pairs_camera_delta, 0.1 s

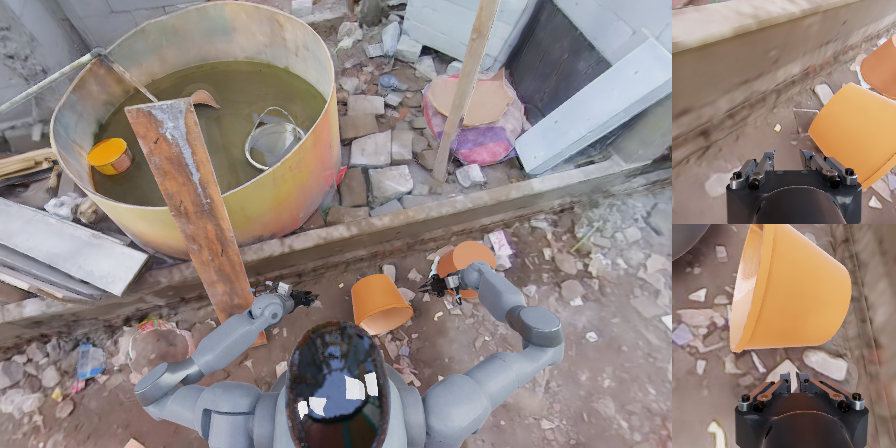R 347 274 1450, -51 32 80, -26 -94 21, 8. L -87 276 1369, 44 2 90, 87 23 -43, 32. Camera 1568, -1 -49 -87

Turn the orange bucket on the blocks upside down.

R: position x=-19 y=-19 z=+21 rotation rx=-5.6 ry=+0.3 rz=-1.3 grip=-8 | L: position x=+30 y=+28 z=+54 rotation rx=-3.4 ry=+8.8 rz=+6.1 grip=-16
